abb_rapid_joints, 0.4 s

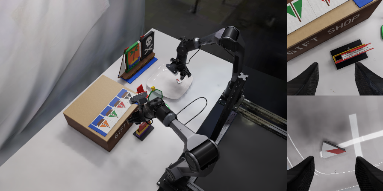R joints 10 106 -60 0 50 -64, 312 -242 60, 0 -1 -100, 95 -30 0, 51. L joints -19 69 -50 0 50 7, 264 208 200, 42 -15 -90, -44 -90 -6, 47. Camera -109 693 1158, 36 -49 -79, -81 -59 0
T_ROB_R: MoveAbsJ [9.9,105.5,-60.2,0.2,50.0,-63.5], vmax, fine, tool0;
T_ROB_R: g_MoveTo 51.1;
T_ROB_L: MoveAbsJ [-19.2,69.3,-50.0,-0.4,50.3,6.6], vmax, fine, tool0;
T_ROB_L: g_MoveTo 47.3;

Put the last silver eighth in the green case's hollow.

T_ROB_R: MoveAbsJ [9.8,106.1,-59.7,0.5,49.1,-63.4], vmax, fine, tool0;
T_ROB_R: g_MoveTo 51.8;
T_ROB_L: g_MoveTo 46.5;
